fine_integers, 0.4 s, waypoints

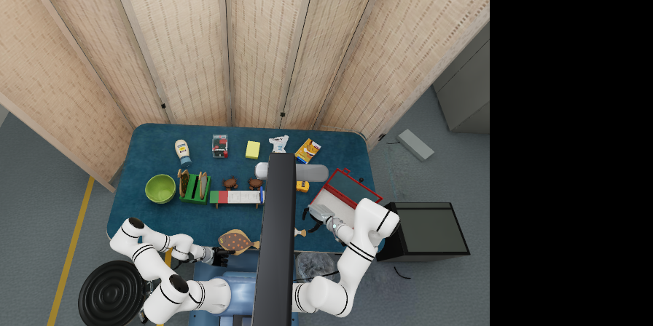R 287 -260 149, -37 62 -70, 93 21 -31, 53, tips -32 68 138, -36 135 137, -30 80 72, -46 84 67, -64 89 60. L 178 57 43, 41 -91 -2, 1 3 -100, 6, tips 32 89 129, 37 111 127, 32 81 71, 49 85 65, 66 90 57. Camera 4 31 1297, 45 -1 -89, 2 -100 2
28651,-25991,14883,-15884,-17451,-2914,5349,-3161,6765,13839,-3569,13485,13684,-2954,7979,7225,-4643,8350,6658,-6375,8882,5996,17827,5741,4310,-4128,20069,-19561,550,3217,8923,12905,3749,11076,12728,3210,8063,7147,4911,8523,6511,6550,9022,5743

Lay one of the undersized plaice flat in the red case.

30837,-14563,16938,-16165,-13108,-755,3237,-3117,7380,13686,-3543,12676,13527,-2950,7980,7216,-4643,8350,6657,-6374,8882,5996,18721,8497,11963,2299,23674,-18643,0,3217,8920,12907,3749,11076,12728,3205,8064,7138,4911,8524,6511,6550,9022,5743
